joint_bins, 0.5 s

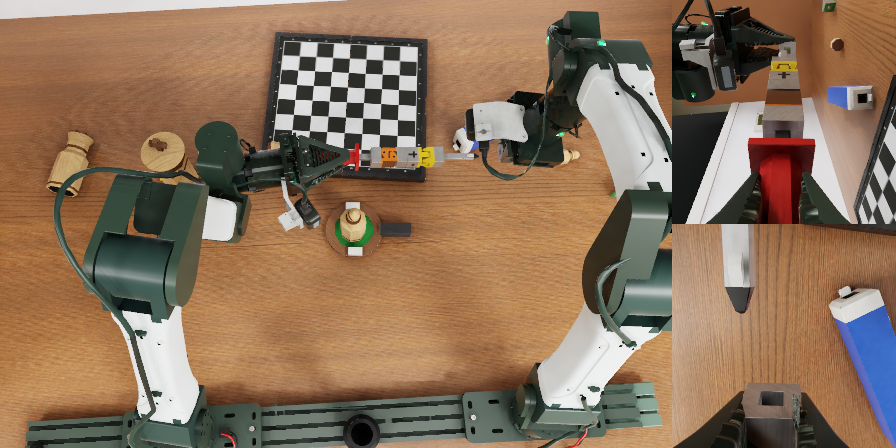R joints -5 112 91 -67 -13 -93, 380 -242 122, 7 22 -97, 100 -4 6, 24. L joints -12 123 49 69 72 100, 376 10 134, 12 -99 -2, 9 3 -100, 20. Camera 8 26 895, 33 0 -94, -5 -100 -1

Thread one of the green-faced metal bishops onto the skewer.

133 128 127 129 128 131 0 128 128 128 128 128 128 0
